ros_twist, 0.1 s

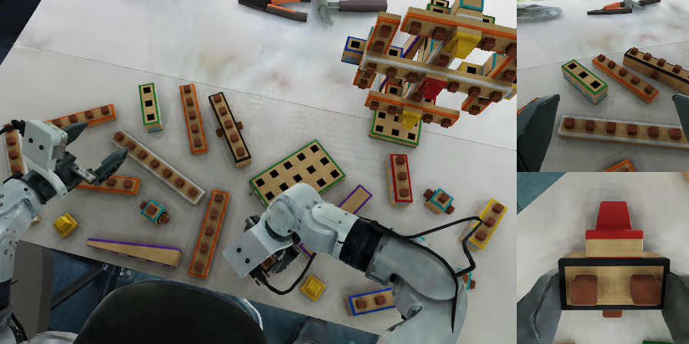R 206 -9 19, -27 21 -94, 60 80 0, 63. L 301 277 143, 90 -31 -31, -32 -95 2, 82. Camera 90 -33 687, 37 9 -92, 24 -97 0

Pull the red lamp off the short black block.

right_twist: {linear: {x: 0.000, y: 0.000, z: 0.000}, angular: {x: 0.00, y: 0.00, z: 0.00}}
right_gripper: {position: 0.023}
left_twist: {linear: {x: 0.000, y: 0.000, z: 0.000}, angular: {x: 0.00, y: 0.00, z: 0.00}}
left_gripper: {position: 0.080}
